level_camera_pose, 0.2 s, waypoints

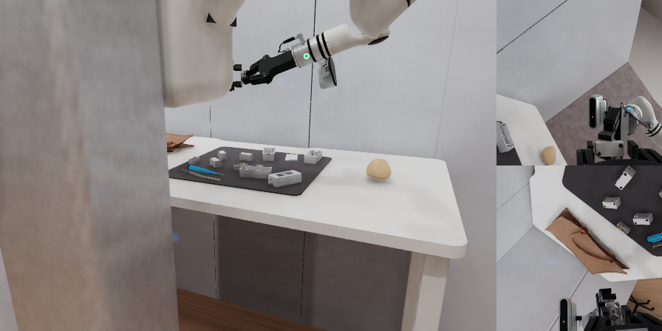R -2 41 966, -88 36 31, -5 59 -81, 20. L -30 38 969, 100 2 -4, 0 -81 -59, 48. Camera 295, 0 28 96, 100 0 0
R499510492412536531495559419020 L493510492600502496500419441048

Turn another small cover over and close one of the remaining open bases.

R499510492412536531495559419008 L494510492600502497500419441029
